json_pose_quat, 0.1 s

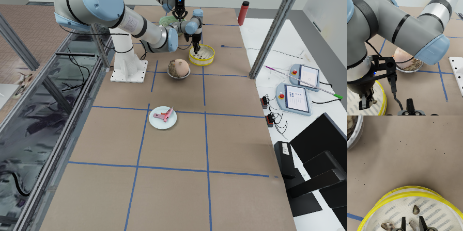R 530 188 78, 5 1 -100, -31 95 -1, 26. L 388 269 277, 5 -71 -71, -100 -7 0, 0. Camera 422 -1139 995, -3 58 -82, 100 6 0
{"right": {"position": [0.530, 0.188, 0.078], "rotation": [0.024, -0.157, 0.987, 0.001], "gripper": 0.026}, "left": {"position": [0.388, 0.269, 0.277], "rotation": [0.260, 0.677, -0.629, 0.282], "gripper": 0.000}}

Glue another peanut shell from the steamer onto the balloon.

{"right": {"position": [0.531, 0.199, 0.072], "rotation": [0.025, -0.125, 0.992, 0.002]}}
